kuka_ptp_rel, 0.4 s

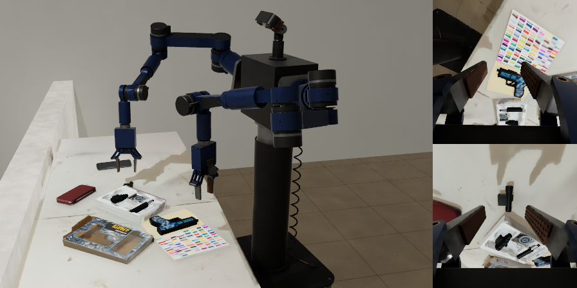R joints -4 57 -76 -82 -64 -13, 537 -208 82, 5 13 -99, -93 37 0, 62. L joints -3 39 -103 81 -76 -5, 359 247 150, 0 0 -100, 87 50 0, 53. Torso joints 60. Base. Head -8 55. Camera 850 1595 853, -35 -87 -34, -93 37 0

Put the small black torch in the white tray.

R: PTP_REL {A1 -6.26, A2 4.08, A3 4.43, A4 -3.48, A5 4.29, A6 0.02}
R: GRIP(62.2)
L: GRIP(54.0)
SET_base({forward 0.0, left 0.0, turn_left -0.04})
